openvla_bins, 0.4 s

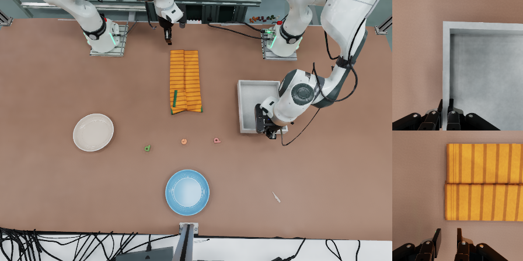R -146 -493 1047, -1 33 95, 3 94 -33, 27. L 336 2 923, -1 33 94, 3 -94 33, 10. Camera 930, 1 -32 -95

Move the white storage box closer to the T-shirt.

128 127 129 130 127 128 76 54 118 131 128 127 122 1
